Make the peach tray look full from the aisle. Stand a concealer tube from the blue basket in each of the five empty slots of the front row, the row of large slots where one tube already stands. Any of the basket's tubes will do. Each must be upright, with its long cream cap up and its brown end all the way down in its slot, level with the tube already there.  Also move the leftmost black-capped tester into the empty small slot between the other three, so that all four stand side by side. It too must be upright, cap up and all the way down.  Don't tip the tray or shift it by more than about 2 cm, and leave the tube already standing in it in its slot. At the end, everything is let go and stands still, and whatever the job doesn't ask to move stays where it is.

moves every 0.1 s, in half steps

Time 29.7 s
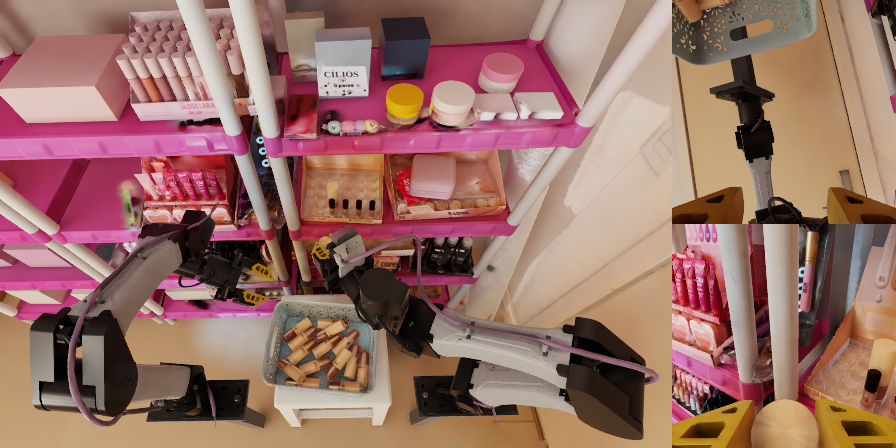C557 R492646339445506583583497555026 L463674321582556487530479593036

R512500567522478457490 L530560468532566526500
R461530579509478462490 L529560475534566525500
R425538592498480474490 L528560481538568522500
R422530602494484486490 L526560484539568520500
R444510599493490496490 L526562484540568519500
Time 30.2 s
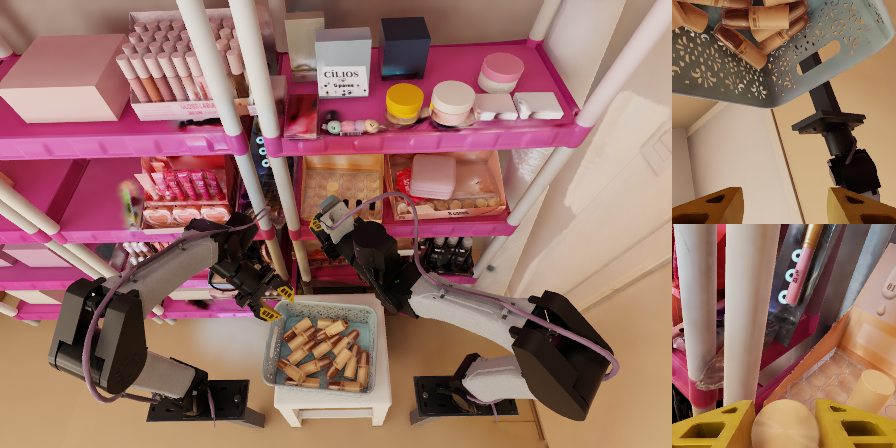C557 R486652359442516580577480561026 L470685315563570466568470567036

R459498596492492503490 L524562483538570518500
R472500585489494503490 L524560483539570516500
R476510576485494503490 L525560486537570515500
R477520565481496501490 L523558485538572513500
R478526559478496502490 L525558486536572512500
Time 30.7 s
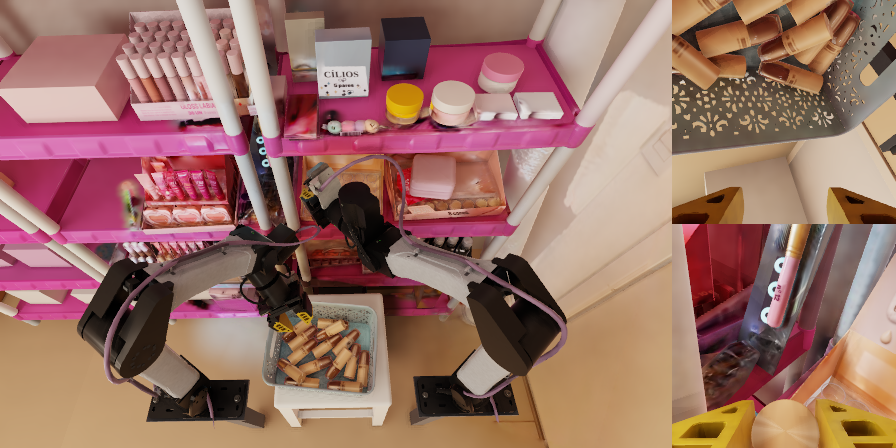C557 R481652376441520578577484562026 L476696309539582459592468524036

R480526548478496502490 L523556485536572510500
R481524542478498502490 L525556486536572510500
R483522529481498501490 L523556485536574510500
R484520523483498502490 L525554486534574509500
R491520513486498502490 L523552482532576508500
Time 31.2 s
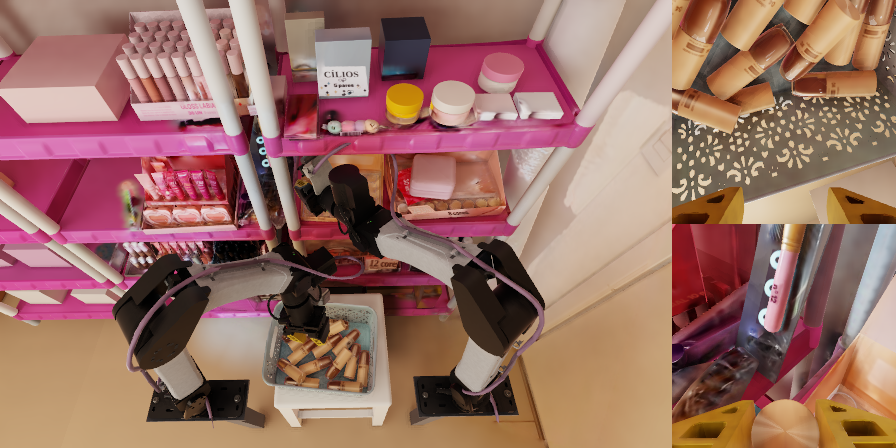C557 R477653382440526575576490564026 L482707302516591462593473475036

R495518509490500502490 L521550482531576509500
R498516508493500501490 L513546484529576509500
R498514508 L510542489529578509500
R498512508 L502534501528576510500
R498510508 L500526509528578510500
